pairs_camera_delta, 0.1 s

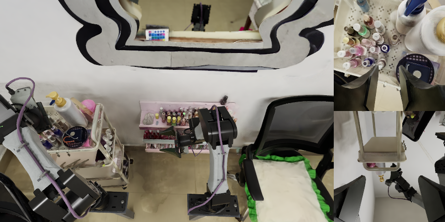R -23 154 917, -94 22 27, 3 83 -56, 86. L -475 47 708, -27 -20 94, 94 -28 21, 34. Camera 950, 0 -55 -83

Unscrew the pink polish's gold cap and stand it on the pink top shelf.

R: position x=+0 y=+0 z=+0 rotation rx=+0.0 ry=+0.0 rz=+0.1 grip=+1 | L: position x=+42 y=+17 z=+6 rotation rx=-2.8 ry=+4.1 rz=+2.1 grip=-1
